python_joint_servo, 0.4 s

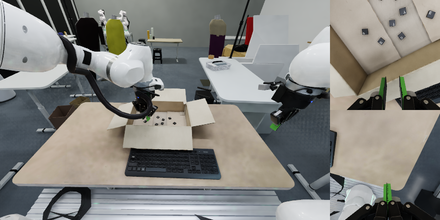R joints -1 -44 -9 -148 -6 104 -24, 314 -474 214, 0 0 -100, 34 -94 0, 0. L joints -37 2 -2 -118 2 121 -8, 442 70 143, 3 0 -100, -47 -88 -1, 25. Camera -53 -23 574, 79 -1 -61, 0 -100 2
right.servo_j([-0.020, -0.766, -0.155, -2.591, -0.108, 1.818, -0.416])
right.gripper.move(0.000)
left.servo_j([-0.638, 0.039, -0.030, -2.055, 0.032, 2.107, -0.143])
left.gripper.move(0.025)

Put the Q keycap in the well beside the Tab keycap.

left.servo_j([-0.622, 0.119, -0.029, -1.949, 0.034, 2.082, 0.170])
